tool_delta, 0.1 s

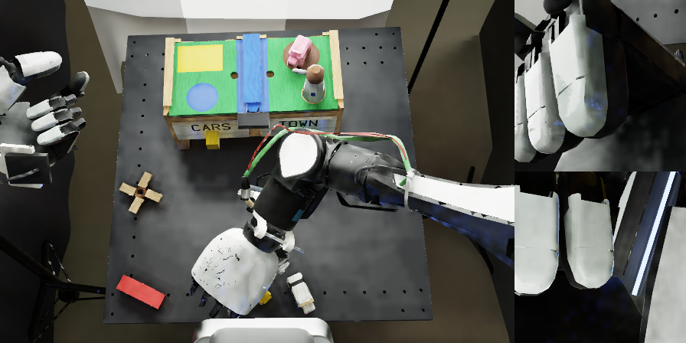R -42 812 132, 35 86 -36, 72 0 70, 14, tips 39 92 66, 41 52 71, 22 74 4, 36 74 -10, 49 73 -28. L -272 623 376, 51 -25 82, 34 94 8, 35, tips 24 -101 84, 23 -39 86, 23 -73 23, 39 -70 12, 57 -68 2. Camera 839, -4 94 35, 100 5 0

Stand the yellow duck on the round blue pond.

R498501495500500500486r500500500 L500500500500500500505t500500500i500500500
